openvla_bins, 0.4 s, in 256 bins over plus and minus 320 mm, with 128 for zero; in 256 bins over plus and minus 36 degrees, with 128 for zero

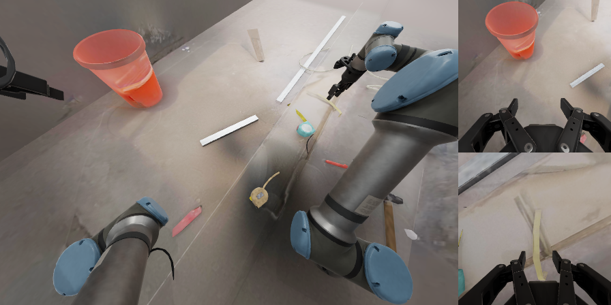R 609 -328 775, 1 43 90, 91 -39 17, 58. L -440 -135 314, 1 -4 100, 100 2 -1, 88. Camera 620, -1 -43 -90

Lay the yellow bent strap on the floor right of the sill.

128 132 135 128 128 128 169 128 128 128 128 128 128 255
